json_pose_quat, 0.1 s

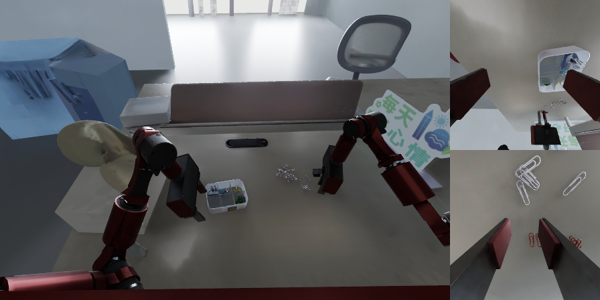R 569 -374 34, 0 1 -100, 94 -34 0, 33. L 448 72 127, 0 -34 -94, 100 1 0, 92. Base. Head 0 45. Camera 92 -5 717, 71 0 -71, -1 -100 -1
{"right": {"position": [0.569, -0.374, 0.034], "rotation": [0.003, -0.819, -0.573, -0.003], "gripper": 0.033}, "left": {"position": [0.448, 0.072, 0.127], "rotation": [0.122, 0.695, 0.698, -0.123], "gripper": 0.092}, "base": [0.000, 0.000, 0.000], "head": [0.000, 0.780]}

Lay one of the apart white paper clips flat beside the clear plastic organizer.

{"right": {"position": [0.571, -0.366, 0.029], "rotation": [0.004, -0.818, -0.575, -0.004], "gripper": 0.025}, "left": {"rotation": [0.122, 0.694, 0.699, -0.122], "gripper": 0.091}}
